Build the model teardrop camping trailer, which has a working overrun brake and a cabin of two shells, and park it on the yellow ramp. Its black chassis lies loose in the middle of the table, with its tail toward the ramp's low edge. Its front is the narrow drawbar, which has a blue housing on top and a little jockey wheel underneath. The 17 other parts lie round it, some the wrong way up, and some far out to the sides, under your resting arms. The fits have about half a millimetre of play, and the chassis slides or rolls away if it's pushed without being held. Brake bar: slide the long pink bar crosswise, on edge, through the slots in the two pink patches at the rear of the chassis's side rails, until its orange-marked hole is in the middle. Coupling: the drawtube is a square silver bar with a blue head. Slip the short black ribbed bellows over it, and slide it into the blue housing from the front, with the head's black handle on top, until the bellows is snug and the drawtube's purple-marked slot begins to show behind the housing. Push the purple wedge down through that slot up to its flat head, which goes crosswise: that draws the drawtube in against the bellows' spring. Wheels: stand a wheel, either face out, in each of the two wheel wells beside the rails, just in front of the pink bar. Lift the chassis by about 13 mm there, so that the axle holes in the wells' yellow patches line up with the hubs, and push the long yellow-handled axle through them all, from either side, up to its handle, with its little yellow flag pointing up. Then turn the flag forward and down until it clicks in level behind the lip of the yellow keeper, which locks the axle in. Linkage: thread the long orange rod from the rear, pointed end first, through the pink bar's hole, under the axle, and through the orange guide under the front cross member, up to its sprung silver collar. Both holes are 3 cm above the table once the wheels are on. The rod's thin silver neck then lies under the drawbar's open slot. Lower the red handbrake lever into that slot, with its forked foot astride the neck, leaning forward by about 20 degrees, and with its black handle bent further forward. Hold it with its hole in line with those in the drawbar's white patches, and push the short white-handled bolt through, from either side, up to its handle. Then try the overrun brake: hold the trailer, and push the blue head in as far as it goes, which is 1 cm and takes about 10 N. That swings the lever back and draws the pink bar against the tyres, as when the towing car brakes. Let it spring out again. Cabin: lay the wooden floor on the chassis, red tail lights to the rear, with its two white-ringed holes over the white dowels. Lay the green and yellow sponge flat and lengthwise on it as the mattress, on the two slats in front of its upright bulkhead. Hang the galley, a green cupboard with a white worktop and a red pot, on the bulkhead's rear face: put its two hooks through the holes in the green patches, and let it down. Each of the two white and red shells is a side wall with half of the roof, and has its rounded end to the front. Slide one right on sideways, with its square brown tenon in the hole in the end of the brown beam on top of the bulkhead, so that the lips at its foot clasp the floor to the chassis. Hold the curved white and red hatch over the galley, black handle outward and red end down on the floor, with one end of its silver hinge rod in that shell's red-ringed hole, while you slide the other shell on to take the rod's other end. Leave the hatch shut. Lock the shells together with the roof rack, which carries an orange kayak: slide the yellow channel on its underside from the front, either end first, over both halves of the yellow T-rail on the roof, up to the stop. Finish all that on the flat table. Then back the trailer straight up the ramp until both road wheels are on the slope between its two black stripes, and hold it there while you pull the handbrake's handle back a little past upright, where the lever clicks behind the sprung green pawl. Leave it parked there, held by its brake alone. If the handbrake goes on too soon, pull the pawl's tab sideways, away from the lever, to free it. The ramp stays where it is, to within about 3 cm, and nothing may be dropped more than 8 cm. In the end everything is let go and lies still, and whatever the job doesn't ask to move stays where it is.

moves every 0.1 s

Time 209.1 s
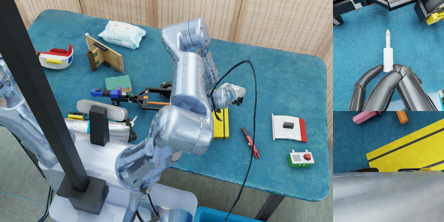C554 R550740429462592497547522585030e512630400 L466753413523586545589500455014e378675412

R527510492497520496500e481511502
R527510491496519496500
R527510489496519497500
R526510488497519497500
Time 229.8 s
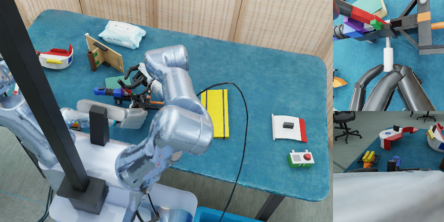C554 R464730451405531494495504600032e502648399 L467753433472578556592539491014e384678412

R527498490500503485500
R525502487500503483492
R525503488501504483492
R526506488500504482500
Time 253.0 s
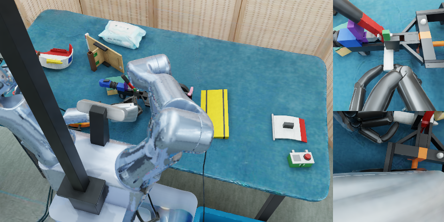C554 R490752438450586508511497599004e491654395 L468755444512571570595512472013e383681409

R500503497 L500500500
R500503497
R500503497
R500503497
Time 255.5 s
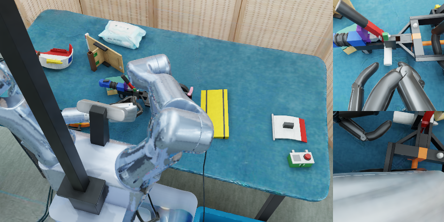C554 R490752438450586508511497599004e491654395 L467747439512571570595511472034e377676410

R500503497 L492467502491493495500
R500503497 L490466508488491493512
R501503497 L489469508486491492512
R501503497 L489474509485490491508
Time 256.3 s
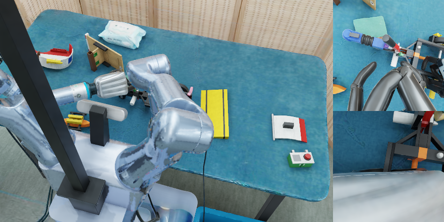C554 R490752438450586508511497599004e491654395 L460728445515589544599484497042e364663411

R501503497 L489487509486489491500
R501503497 L489489508485490491500e493488500
R501503497 L489490509485490491500e493488501
R501503497 L489491509486490492500
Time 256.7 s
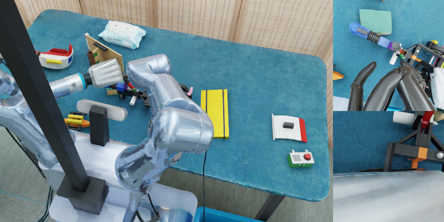C554 R490752438450586508511497599004e491654395 L455723449523594525594472518042e360659410

R501503497 L490492509486490492500
R501503497 L489495509486490491500
R501503497 L489496508486490491500
R501503497 L489497508486490492500
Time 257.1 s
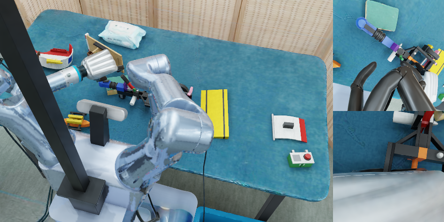C554 R490752438450586508511497599004e491654395 L450721452532594509587467537042e358656409

R501503497 L490497508486490491500
R501503497 L489499508485490491500
R501503497 L489501508485490492500
R501503497 L489501509486490492500
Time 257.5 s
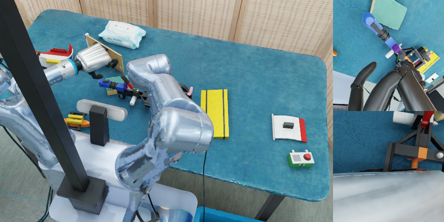C554 R490752438450586508511497599004e491654395 L446721455543590495576466556042e355653408

R501503497 L490502508486490491500
R501503497 L489504508486490491500
R501503497 L488506509486490492500
R501503497 L488508509486490492500
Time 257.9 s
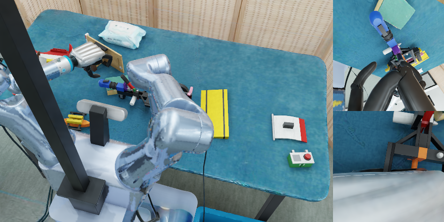C554 R490752438450586508511497599004e491654395 L442723458556581485562471572042e354652407

R501503497 L489508509486490492500
R501503497 L488511509485490492500
R501503497 L489512509485490491500
R501503497 L488515509486490492500
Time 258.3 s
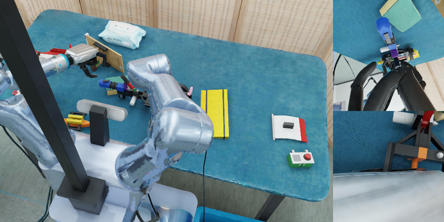C554 R490752438450586508511497599004e491654395 L437727462568569478548480586042e353652406

R501503497 L489516508486490492500
R501503497 L490520507486490492500
R501503497 L491522507487491492500
R501503497 L494517504491494495500e499514493
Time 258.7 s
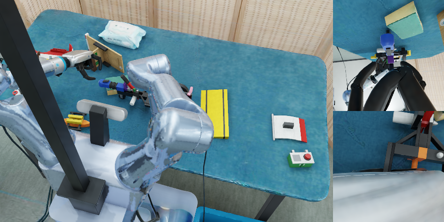C554 R490752438450586508511497599004e491654395 L433735465578557476535492593042e353655404

R501503497 L496513503495497497500
R501503497 L499512502496497497500
R501503497 L498512501497498498500
R501503497 L499509501497498498500
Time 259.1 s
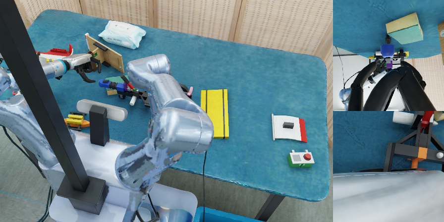C554 R490752438450586508511497599004e491654395 L432740466581553475531496595042e353659402

R501503497 L498508501497498498500
R501503497 L499507501497498498500
R501503497 L499508501
R501503497 L499507501498498498500
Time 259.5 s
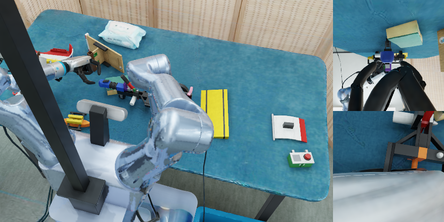C554 R490752438450586508511497599004e491654395 L432743467582551476529499596042e354662402

R501503497 L500505500
R501503497 L500503500
R501503497
R501503497
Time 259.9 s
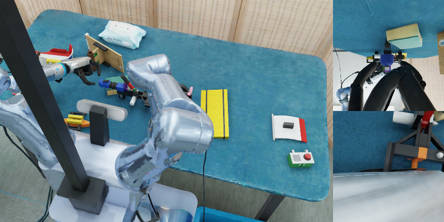C554 R490752438450586508511497599004e491654395 L431744467583550476528499596042e354663401

R501503497
R501503497
R501503497
R501503497
R501503497
R501503497 L505503497
R501503497 L508505495
R501503497 L509505494
R501503497 L508504495
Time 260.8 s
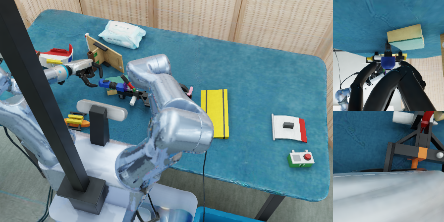C554 R490752438450586508511498599004e491654395 L434746465583550476528499596042e355665401

R501503497 L508504496
R501503497 L506502497
R501503497 L505502499
R501503497 L505503499
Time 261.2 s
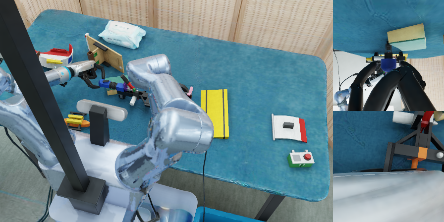C554 R490752438450586508511498599004e491654395 L436747464584550476528499596042e357666402

R501503497 L505503498
R501503497 L503502499499500501488
R501503497 L502501499500500501488
R501503497 L503500499500500500495
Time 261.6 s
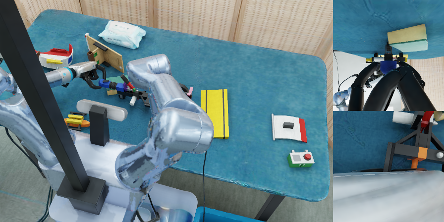C554 R490752438450586508511498599004e491654395 L437747464583550476528500596037e358666403

R501503497 L503501499
R501503497 L502501498500500500465
R501503497 L501501499500500500465
R501503497 L500500499500500500477
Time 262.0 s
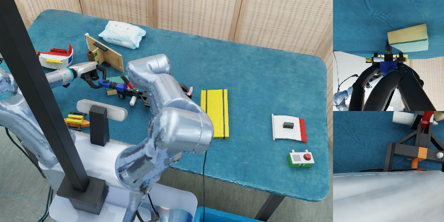C554 R490752438450586508511498599004e491654395 L437747464583550476527500596027e358667403

R501503497 L500500500500500500477
R501503497 L500500500500500500477
R501503497
R501503497
R501503497
R501503497
R501503497
R501503497
R501503497
R501503497
R499503498 L503500499
R497503498 L506500498
R498503498 L506500498
R496503499 L508500497
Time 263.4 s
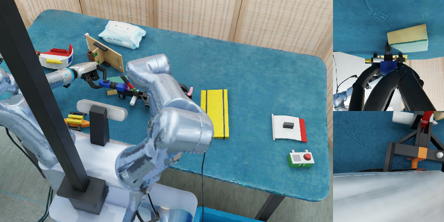C554 R490752438450586508512498599004e491654395 L438748464583551477527500596027e358667403

R494503499 L510500496
R494503499 L510499496
R492503499 L512499494
R491503499 L514499493
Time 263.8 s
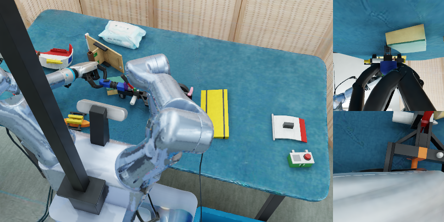C554 R490752439451587509513497599004e491654395 L438748465583552479525499597027e359667404

R491503499 L515499492499502498490
R491503499 L514499492498503498490
R491503499 L513499491498503498490
R491503498 L513499491498503498490
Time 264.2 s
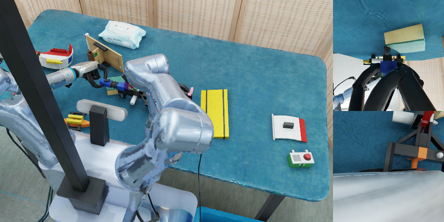C554 R490752439451587509513497599004e490654395 L439748465583552479525499597027e360667404

R491503498 L513499491498503498490
R491503498 L513499491498503498490
R491503498 L512499491498503498490
R491503498 L512499491498503498490
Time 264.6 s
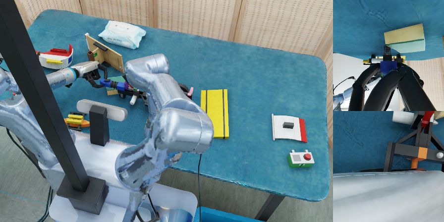C554 R490752439451587509513497599004e490654395 L439748465583552479525499597027e360667405

R491503498 L512499491498503498490
R492503498 L512499491499503498490
R492503498 L512499491499503498490
R492503498 L511500491498502498490
